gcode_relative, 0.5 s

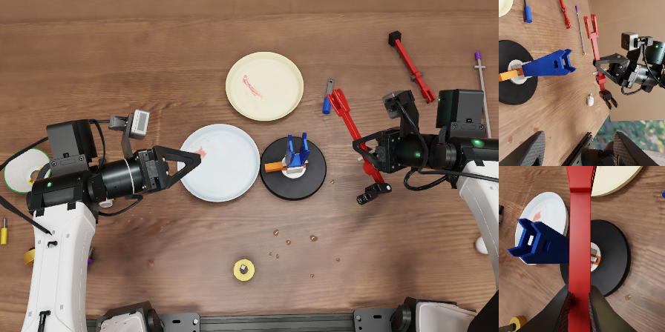R 324 -163 176, 35 67 -65, 38 -74 -55, 12. L 273 142 251, 32 -89 -32, -20 -39 90, 45. Camera 36 40 917, 32 1 -95, -2 -100 -1

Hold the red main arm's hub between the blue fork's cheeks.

T1 G91 G1 X-40.9 Y63.5 Z46.7 A16.1 B9.6 C-1.6 S0.0
T2 G91 G1 X-0.1 Y-26.2 Z6.5 A-12.2 B4.0 C-0.3 S46.2
